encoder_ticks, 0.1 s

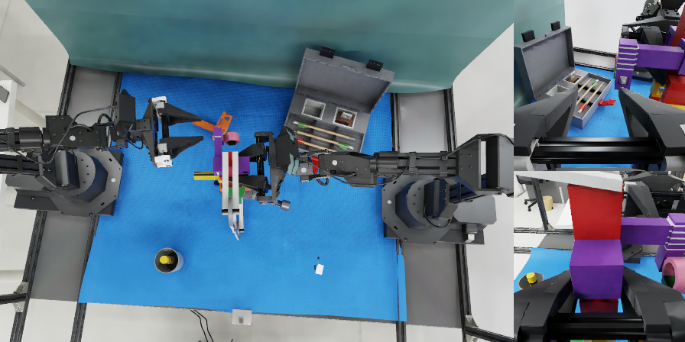R joints -4 -3 31 -29 -26 27, -2 44 292, -12 98 -13, 99 12 -1, 30. L joints 17 -34 60 14 -23 -18, 84 123 299, 20 -98 -6, -97 -21 8, 39. Camera -195 -21 1047, 25 1 -97, 8 -100 1
1999,2019,2402,1713,1754,2356,30,2240,1658,2730,2211,1786,1842,39

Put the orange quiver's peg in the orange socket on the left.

1999,2019,2402,1713,1754,2356,0,2288,1682,2722,2244,1820,1764,40
